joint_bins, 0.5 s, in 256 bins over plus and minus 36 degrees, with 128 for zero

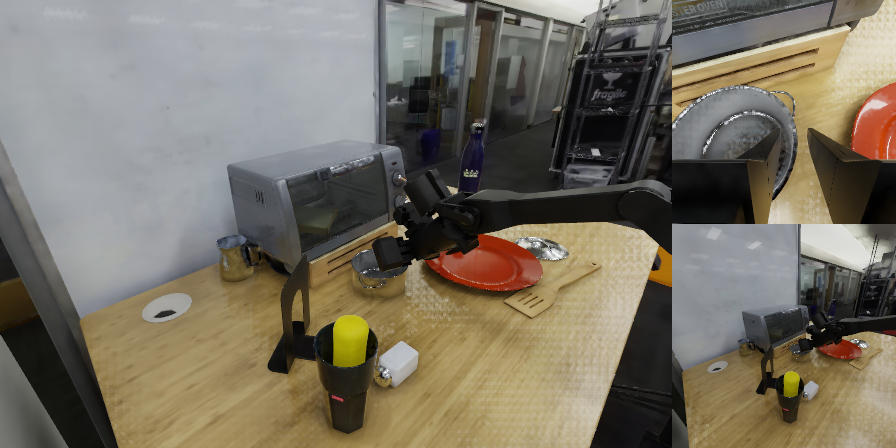R joints 2 138 118 -24 14 14, 635 -17 59, 71 -22 -67, -30 -95 -1, 25. Camera 246 482 423, 71 -57 -42, -64 -77 -3

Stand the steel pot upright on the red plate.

128 133 130 131 128 128 77
